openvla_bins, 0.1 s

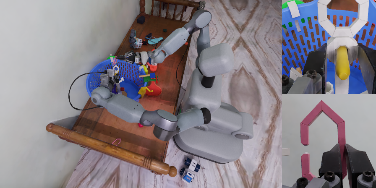R -159 -238 938, -95 10 -28, 7 -84 -53, 6. L -175 -143 991, 11 -52 85, 99 12 -5, 27. Camera 1180, 0 -51 -86

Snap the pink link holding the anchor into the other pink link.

128 128 128 128 128 128 0 128 128 128 128 128 128 0
